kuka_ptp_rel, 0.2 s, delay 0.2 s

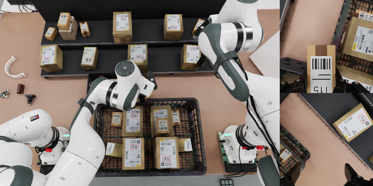R joints -30 -47 53 -134 36 100 -42, 335 -280 332, 0 0 -100, 73 -68 0, 89. L joints 27 -59 -88 -131 -72 115 51, 214 27 178, 6 -17 -98, -95 -30 0, 51. Camera -90 32 1040, 34 0 -94, -1 -100 -1

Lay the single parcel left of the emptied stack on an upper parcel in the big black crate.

R: GRIP(89.3)
L: PTP_REL {A1 2.33, A2 -0.61, A3 -3.22, A4 5.15, A5 -0.48, A6 -0.24, A7 1.09}
L: GRIP(10.4)
